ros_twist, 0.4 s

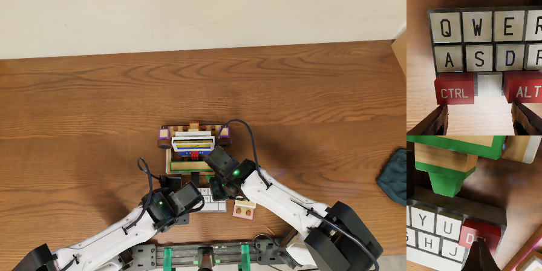R 182 -58 54, -1 20 -98, 14 -97 -20, 0. L 128 92 59, 13 -1 -99, -3 -100 0, 52. Camera 48 -5 911, 35 0 -94, -4 -100 -1

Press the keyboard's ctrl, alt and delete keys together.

right_twist: {linear: {x: -0.050, y: -0.053, z: 0.185}, angular: {x: 0.14, y: -0.19, z: -0.14}}
right_gripper: {position: 0.000}
left_twist: {linear: {x: 0.025, y: 0.053, z: 0.198}, angular: {x: -0.29, y: -0.16, z: 0.11}}
left_gripper: {position: 0.057}
